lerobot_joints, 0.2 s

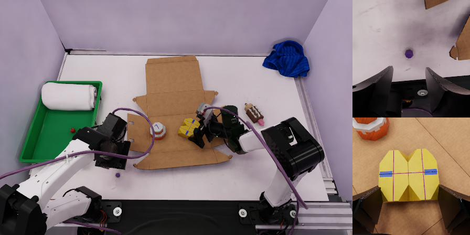R joints 27 100 33 37 -32 -16, 317 -59 31, 43 80 -41, 88 -48 -1, 80. L joints -28 61 41 -57 -4 -18, 147 233 70, 25 -4 -97, -15 -99 0, 51. Camera -178 9 943, 52 1 -85, 1 -100 0
{"right_j1.pos": 26.5, "right_j2.pos": 99.7, "right_j3.pos": 32.8, "right_j4.pos": 37.4, "right_j5.pos": -31.8, "right_j6.pos": -16.2, "right_grip.pos": 85, "left_j1.pos": -28.1, "left_j2.pos": 60.8, "left_j3.pos": 40.9, "left_j4.pos": -56.9, "left_j5.pos": -4.4, "left_j6.pos": -18.3, "left_grip.pos": 54}

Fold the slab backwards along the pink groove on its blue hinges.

{"right_j1.pos": 28.7, "right_j2.pos": 97.4, "right_j3.pos": 33.2, "right_j4.pos": 33.0, "right_j5.pos": -26.9, "right_j6.pos": -14.4, "right_grip.pos": 42, "left_j1.pos": -28.1, "left_j2.pos": 60.8, "left_j3.pos": 40.9, "left_j4.pos": -56.9, "left_j5.pos": -4.4, "left_j6.pos": -18.3, "left_grip.pos": 53}
